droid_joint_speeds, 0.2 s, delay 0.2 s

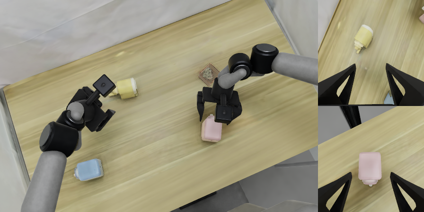R joints -40 55 -60 -105 0 -27 -84, 286 -89 90, -53 32 -78, 51 86 1, 79. L joints -26 73 -30 -124 26 39 -49, 440 199 140, 18 -47 -86, -93 -36 0, 63. Camera 197 131 945, 22 -9 -97, -39 -92 0

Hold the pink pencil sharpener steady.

[-0.16, -0.09, -0.27, 0.19, -0.02, -0.06, 0.18, 0.12, 0.00, 0.00, 0.00, 0.00, 0.00, 0.00, 0.00, 0.29]
